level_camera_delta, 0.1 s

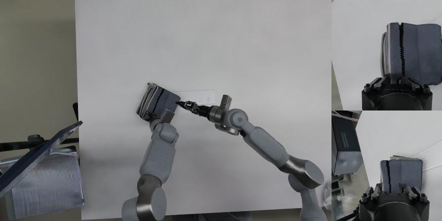R 65 1304 129, -74 62 28, 56 79 -27, 41. L -90 1372 97, -29 88 38, 81 44 -38, 14. Camera 1484, 0 100 8, 100 0 0

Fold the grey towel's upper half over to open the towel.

R500501499500500500499 L539466474509500522486
